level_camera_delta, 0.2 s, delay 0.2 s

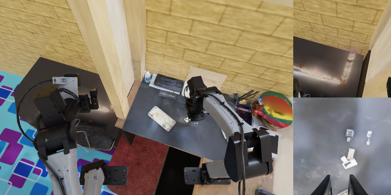R 208 808 283, -1 100 7, 18 7 -98, 21. L -237 568 287, 1 55 83, 100 -1 0, 98. Camera 868, 0 91 42, 100 1 0

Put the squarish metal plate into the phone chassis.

R513513499501518502499 L500500500500500500500
